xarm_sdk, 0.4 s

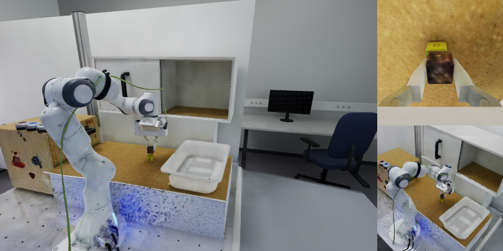R 370 -94 77, -14 -2 -99, 13 -99 0, 36. Camera -616 -633 561, 92 28 -29, 29 -96 0
arm.set_servo_cartesian([369.5, -93.5, 77.0, 179.9, 8.1, 7.5])
arm.set_gripper_position(386)

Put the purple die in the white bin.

arm.set_servo_cartesian([364.1, -90.7, 89.0, 180.0, 8.2, 7.1])
arm.set_gripper_position(0)
